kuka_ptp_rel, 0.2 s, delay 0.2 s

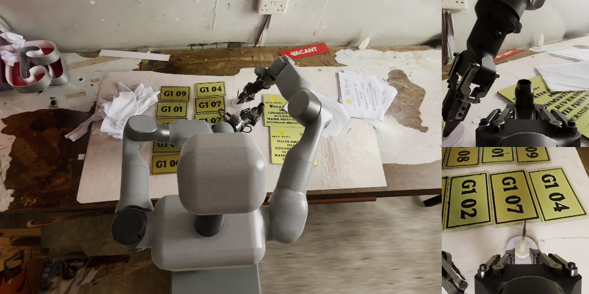R joints 46 67 -126 45 91 5 -67, 670 -161 25, 7 56 -83, 99 -12 0, 27. L joints 157 84 -95 -81 -94 -8 -28, 602 -265 39, 66 -69 -29, -73 -69 0, 29. Camera -139 -24 1092, 46 -3 -89, -5 -100 1

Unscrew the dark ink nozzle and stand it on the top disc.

R: PTP_REL {A1 0.05, A2 0.00, A3 -0.06, A4 0.05, A5 -0.06, A6 0.00, A7 0.10}
R: GRIP(43.6)
L: PTP_REL {A1 -0.08, A2 -0.06, A3 -0.03, A4 -0.08, A5 -0.03, A6 0.07, A7 0.05}
L: GRIP(54.2)
